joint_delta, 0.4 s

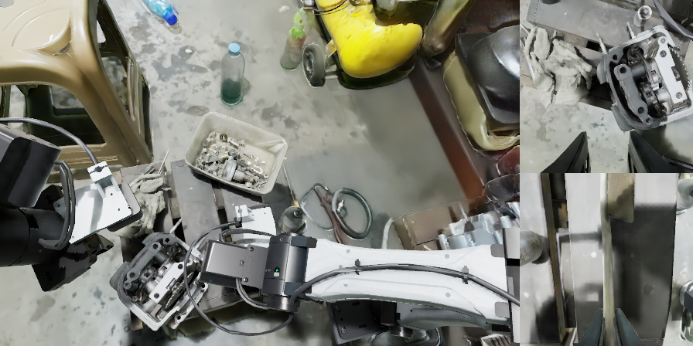R joints 68 87 49 -47 12 66, 129 -83 41, 23 2 -97, 2 -100 -1, 7. L joints -36 72 75 -75 12 33, 186 135 212, 12 -34 -93, -94 -34 1, 27. Camera 57 -2 716, 33 -18 -93, -21 -97 11

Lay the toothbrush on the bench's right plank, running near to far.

R503528477547516513493 L500500500500500500499
